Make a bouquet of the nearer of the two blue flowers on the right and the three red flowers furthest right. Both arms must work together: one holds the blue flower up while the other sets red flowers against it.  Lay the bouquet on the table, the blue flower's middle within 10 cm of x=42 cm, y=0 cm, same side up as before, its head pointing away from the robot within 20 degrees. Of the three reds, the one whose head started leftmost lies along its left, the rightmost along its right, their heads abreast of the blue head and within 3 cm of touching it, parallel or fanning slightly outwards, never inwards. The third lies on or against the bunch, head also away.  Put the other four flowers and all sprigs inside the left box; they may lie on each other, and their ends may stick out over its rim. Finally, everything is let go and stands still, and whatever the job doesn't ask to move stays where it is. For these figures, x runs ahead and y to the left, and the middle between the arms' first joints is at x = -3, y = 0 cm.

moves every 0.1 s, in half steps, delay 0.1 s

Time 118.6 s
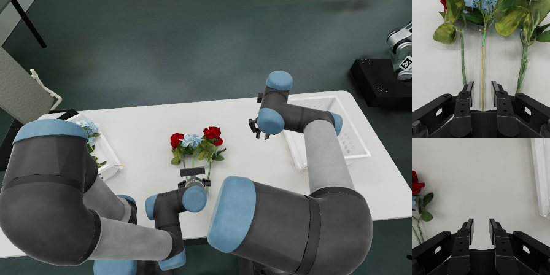C557 R550699380500600500599500484023 L478735349492582557599501513026

L471380474472500494500
L448360465467500494500
L409360454465500493500
L376366445465500493500
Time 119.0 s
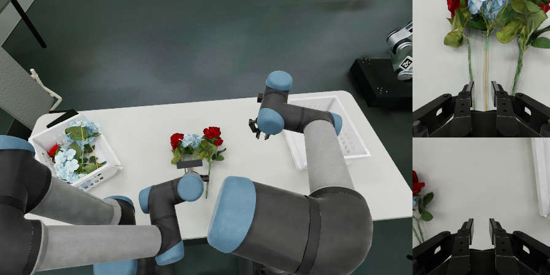C557 R550699380500600500599500484023 L475721346493588547599501513026

L349378440465500493500
L331390436465500493500
L327400435467500494500
L327406433467500494500
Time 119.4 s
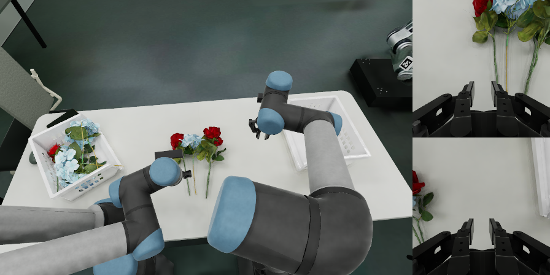C557 R550699380500600500599500484023 L457707340495594533599501513026

L343416439471500494500
L358424443474500495500
L385436453478500495500
L406448462482500496500
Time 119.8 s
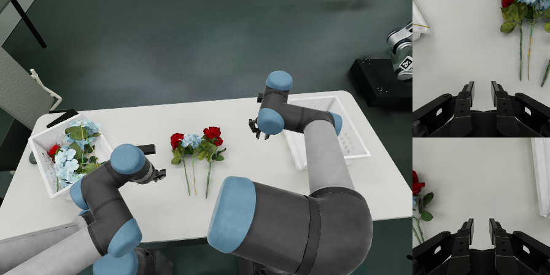C557 R550699380500600500599500484023 L438698333497598522599500513026

L437462474488500496500
L462476483494502499500
L479484491
L491490495
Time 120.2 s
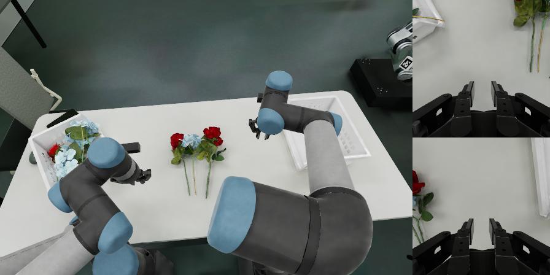C557 R550699380500600500599500484023 L431694330497599517599501512026

L496494497
L498496500
hold
hold
